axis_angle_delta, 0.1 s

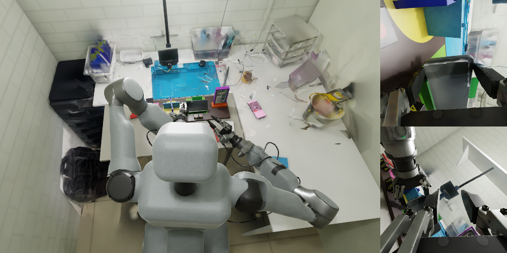R 419 -108 174, 60 77 22, 29 -47 83, 36. L 571 27 61, 90 -14 -42, 43 7 90, 71. Camera -187 -14 1140, 50 1 -87, 4 -100 1

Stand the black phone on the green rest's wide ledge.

right position: 0.0 0.0 0.0; gripper: 3.7
left position: 0.1 0.0 -0.1; rotation: -0.12 0.10 0.99 0.2; gripper: 8.9
